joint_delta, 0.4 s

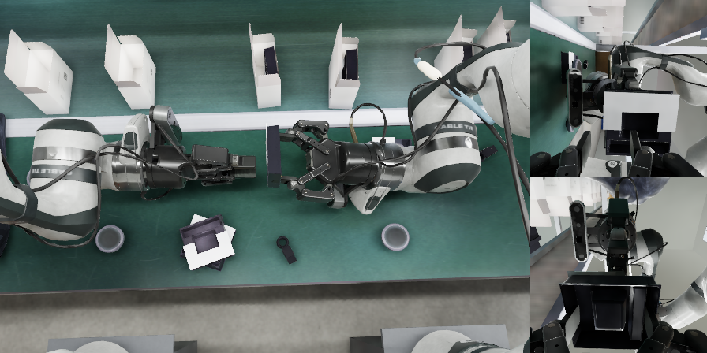R joints -5 39 6 -140 90 75 1, 359 -13 184, 0 95 31, -100 0 0, 72. L joints 23 31 -22 -144 -82 100 80, 354 30 149, -4 -100 0, 2 0 100, 46. Camera 120 11 852, 29 -1 -96, -3 -100 0

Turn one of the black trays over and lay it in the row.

R501505500503501503498482 L506498501496480500520501
